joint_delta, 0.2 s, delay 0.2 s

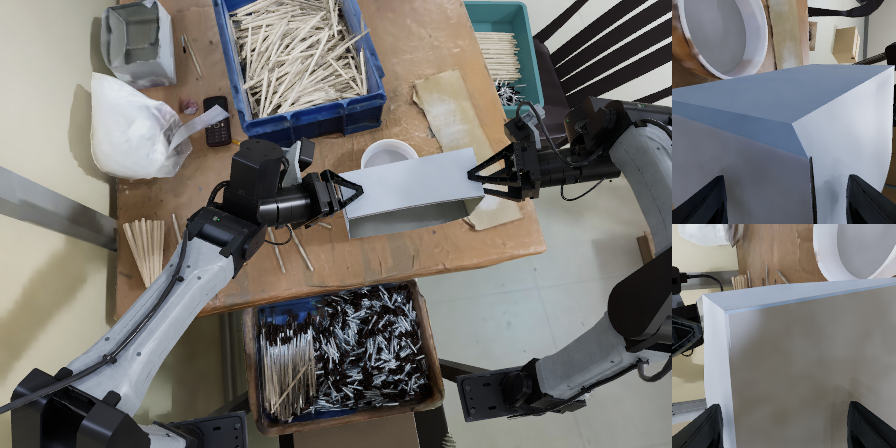R joints -17 113 94 -85 -63 -19, 367 -266 185, 15 88 -44, -3 -44 -90, 61. L joints -31 106 79 -13 38 -52, 372 -34 178, 20 -84 -51, -6 -52 85, 61. Camera 150 12 760, 29 -4 -96, -15 -99 0

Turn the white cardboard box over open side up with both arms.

R522477471478501693499 L494534561425625390499
